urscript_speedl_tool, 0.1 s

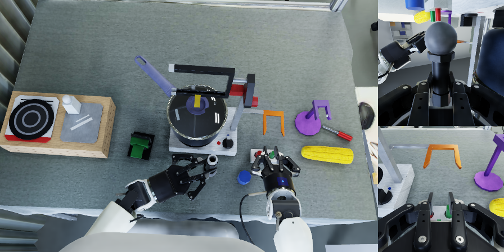R 241 908 266, 3 49 87, 100 0 -4, 29. L 57 842 207, 91 -7 40, -40 0 92, 26. Camera 988, 0 93 36, 100 0 0

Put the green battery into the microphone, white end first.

speedl(in_tool([-0.007, 0.029, 0.003, 0.00, 0.00, 0.00]), a=5) # right
rq_move(168) # right
speedl(in_tool([0.000, 0.000, 0.000, 0.00, 0.00, 0.00]), a=5) # left
rq_move(255) # left
